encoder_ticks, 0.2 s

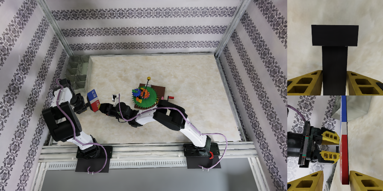R joints 69 134 77 47 2 69, 241 274 104, 40 90 -16, 25 -27 -93, 29. L joints 26 89 56 -51 9 -91, 265 394 66, 15 -9 -98, 91 41 10, 26. Camera -177 22 957, 50 0 -87, -2 -100 -1
2828,3572,2929,2585,2072,2839,29,2345,3061,2690,1464,2148,1015,26

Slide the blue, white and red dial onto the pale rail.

2829,3593,2957,2557,2066,2842,30,2346,3061,2690,1464,2148,1015,14
